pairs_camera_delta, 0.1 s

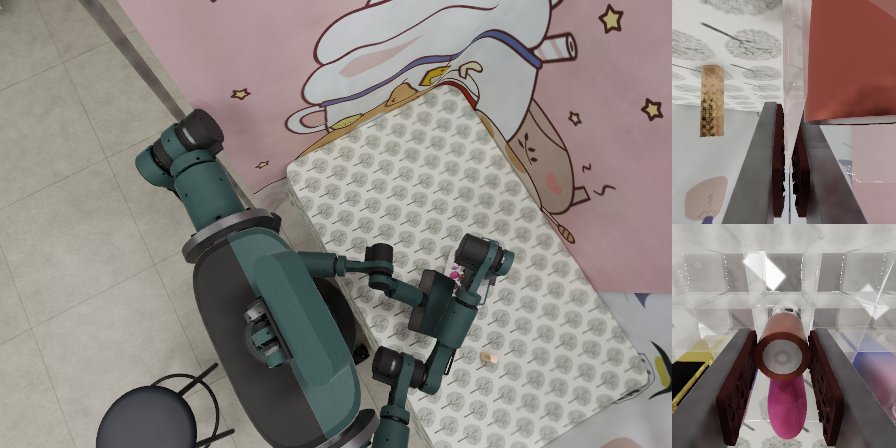R 342 140 1081, 3 23 97, -31 93 -21, 22. L 322 237 1060, 80 37 46, 31 -93 20, 2. Camera 1160, 0 -22 -98

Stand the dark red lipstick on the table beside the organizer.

R: position x=-1 y=-5 z=-24 rotation rx=+0.2 ry=+0.1 rz=-0.1 grip=-7 | L: position x=+0 y=-2 z=+3 rotation rx=-0.2 ry=-0.6 rz=-0.3 grip=-2
